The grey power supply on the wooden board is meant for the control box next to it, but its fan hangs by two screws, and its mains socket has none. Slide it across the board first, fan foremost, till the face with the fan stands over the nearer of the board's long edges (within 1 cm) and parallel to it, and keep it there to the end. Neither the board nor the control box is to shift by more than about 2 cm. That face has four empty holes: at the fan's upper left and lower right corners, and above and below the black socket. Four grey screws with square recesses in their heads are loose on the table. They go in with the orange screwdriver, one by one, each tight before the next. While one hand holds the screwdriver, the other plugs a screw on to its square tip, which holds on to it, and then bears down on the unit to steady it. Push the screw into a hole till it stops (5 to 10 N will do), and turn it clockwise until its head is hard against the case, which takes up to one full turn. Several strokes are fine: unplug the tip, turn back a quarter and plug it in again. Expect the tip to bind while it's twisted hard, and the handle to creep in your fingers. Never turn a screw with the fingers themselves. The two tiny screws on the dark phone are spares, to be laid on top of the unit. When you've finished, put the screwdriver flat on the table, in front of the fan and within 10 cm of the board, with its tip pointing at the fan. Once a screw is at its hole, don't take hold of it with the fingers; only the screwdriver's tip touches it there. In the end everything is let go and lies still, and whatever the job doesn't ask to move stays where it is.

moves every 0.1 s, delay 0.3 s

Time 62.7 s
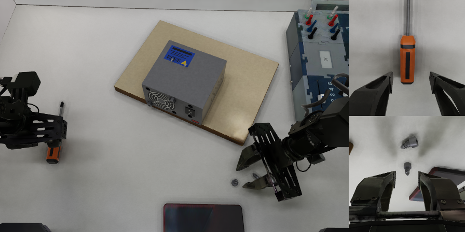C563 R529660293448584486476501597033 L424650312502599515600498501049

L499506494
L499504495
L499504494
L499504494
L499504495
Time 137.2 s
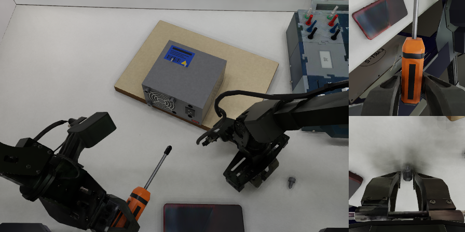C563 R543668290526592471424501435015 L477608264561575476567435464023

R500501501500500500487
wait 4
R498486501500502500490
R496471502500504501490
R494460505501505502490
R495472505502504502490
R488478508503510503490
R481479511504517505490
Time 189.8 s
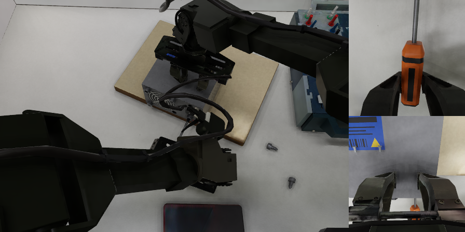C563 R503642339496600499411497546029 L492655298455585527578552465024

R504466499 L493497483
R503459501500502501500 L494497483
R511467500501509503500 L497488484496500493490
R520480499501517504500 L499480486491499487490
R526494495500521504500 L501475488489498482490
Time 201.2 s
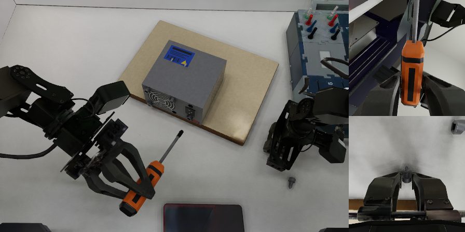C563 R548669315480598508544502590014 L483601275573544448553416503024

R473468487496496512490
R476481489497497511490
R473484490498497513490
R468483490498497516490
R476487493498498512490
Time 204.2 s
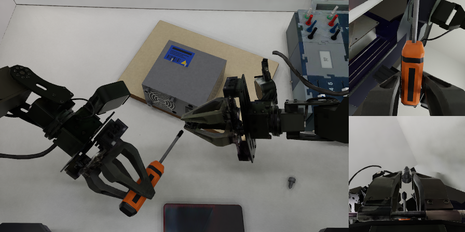C563 R499616305406533512476415547013 L483601275573544448553416503024

R497494499
R496494499
R497494499
R497494500
R498494501
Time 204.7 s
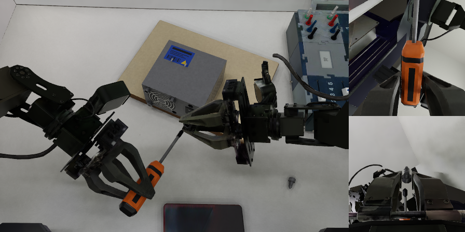C563 R499615304406533513477415547014 L483601275573544448553416503024

R498494502
R498495502
R498495502
R498495502
R498495502
R498495501
R498496501
R499496501
R499496501
R499497501
R499497501
R499496501
R499497501
R499497501
R499496502
R499497501
R499497501
R498496499
R497495496
R496494495
R496495494
R497496497
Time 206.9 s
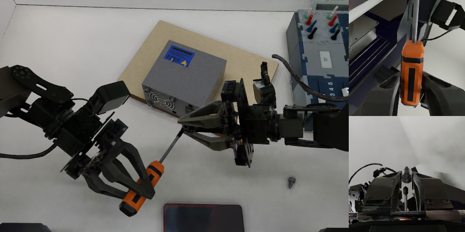C563 R498614303406533513477414546014 L483601275573544448553416503024

R498496500
R499496501
R499496501
R499497501
R499497501
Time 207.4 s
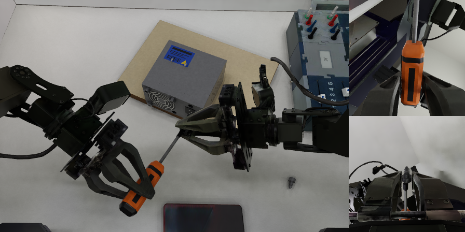C563 R497614301406532513477414546014 L483601275573544448553416503024

R499497501
R499497501
R499497501
R499497501
R499498500
R499498501
R499498500
hold
R499498499
R498498497501500499490
R498498497
R498498497
R498499497
R498500497
R499499499
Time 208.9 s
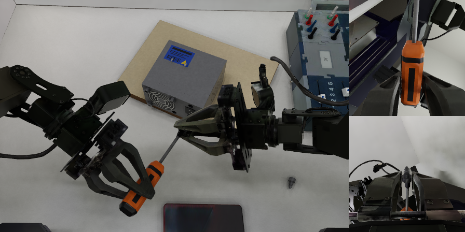C563 R496613300407533514476414544014 L483601275573544448553416503024

R499499498
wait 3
R498499498
R497499496
R497499494
R496499494
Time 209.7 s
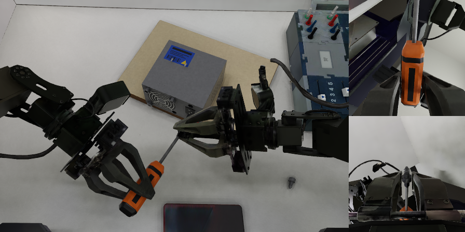C563 R496613300407533514476414545014 L483601275573544448553415503024

R498499496
R499500497
R498500497
R498499498
R498500498
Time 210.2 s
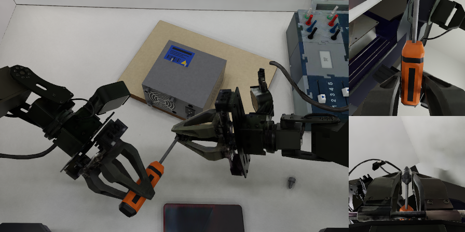C563 R496612298407533515477414545014 L483601275573544448553415503024

R498500497
R499500498
R499500497
R498500497
R499500497
R498500498
R498500498
R498500498
R499500497500499500517
R499500497500499500517
R498500498500499500513
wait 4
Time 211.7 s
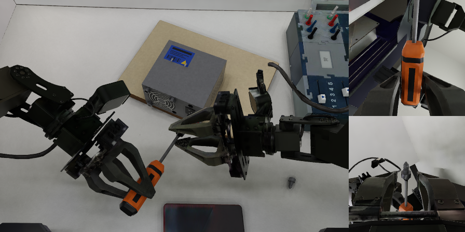C563 R495612297407533514476414545029 L483601276573545449554416503024

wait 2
R514501509
R527502516
R527500519
R529500520
R530499521
R527498520
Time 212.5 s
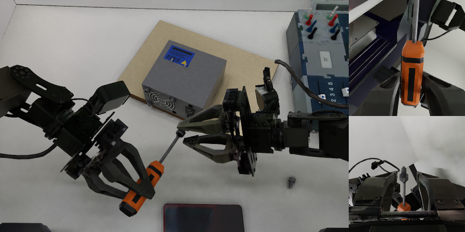C563 R500613300407533513476414545029 L483601275573544448553416503024

R518500516499498499500 L498514504503500500490
R510501512497493497500 L496528509506500501490
R508502512496492496500 L493538513508500502490
R507500511498495497500 L494527509505500502490
R500501508498494496500 L495527508505500502490
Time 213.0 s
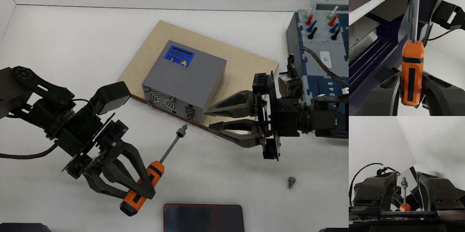C563 R510614305407534510474415546029 L483603276573545449553415502024

R495502505496492495500 L494533509506500502490
R492503504495491493500 L493539512508500503490
R493500502498493495500 L494527508505500502490
R494501503498493495500 L494527508505500502490
R493503504497492493500 L493533510507500502490
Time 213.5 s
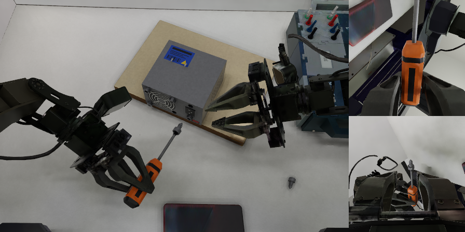C563 R510616308409541497463421549029 L481617281572552454556417493024

R492505504496491491500 L492539512508500502490
R494502503498493494500 L494526507505500502490
R495503504499494494500 L494526508505500502490
R495504507498494491500 L493532510506500502490
R494505507497493489500 L492538512507500502490
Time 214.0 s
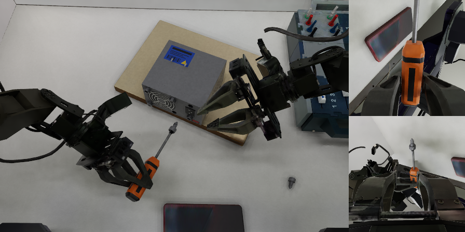C563 R508619307415550483449430549029 L479630285570558460558420485024

R495502505499494493500 L494525508505499501490
R496503506500495493500 L494525509505500501490
R496505509500495490500 L494530511507500502490
R495506510499494488500 L493536514508500502490
R494508513500493485500 L496531519507500502490
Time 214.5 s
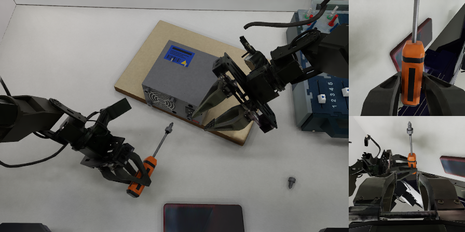C563 R506622308424559472436440548029 L477643289569563465560423479024

R495509517501494482500 L499526523506500502490
R495510521502495479500 L502514520505500501490
R495510524504495479500 L503505515503501500490
R494508527506497479500 L503500510
R493506530508498479500 L502499506
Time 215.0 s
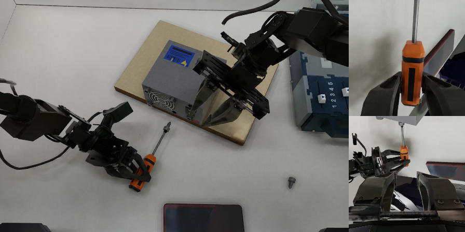C563 R505628312443574464420459543029 L475656295567568470563427474024

R493503532510500480500 L502499504
R492502534512501481500 L502499504
R490499536514503482500 L502498504
R488497536515504483500 L502498503
R490494526511502490500 L501498502
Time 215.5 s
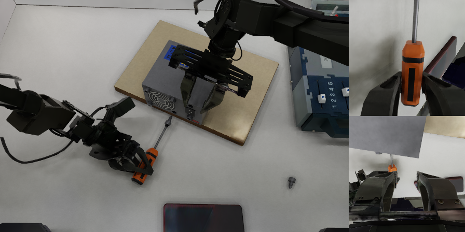C563 R503635323472591468409485539029 L476657299567568471563427473024

R491493523511502493500 L501498501
R493494523511503493500 L501498501
R491494523511503493500 L501498501
R491493519510502495500
R493494515508502497500 L501498501
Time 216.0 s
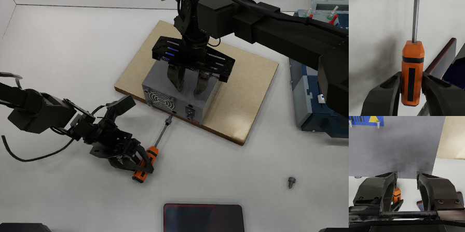C563 R501638333491598483409499541029 L476657300567568472563427473024

R494496511506502499500 L501498501
R496498509504501500500 L501498501
R495498509504501501500
R495498508504501501500
R495498508505501501500
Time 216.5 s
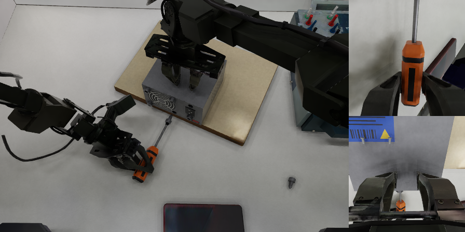C563 R499641338499600490410504543029 L476657300567568472563427473024

R495497506504501501500
R496497506503501501500
R497497504
R497497504
R497497504
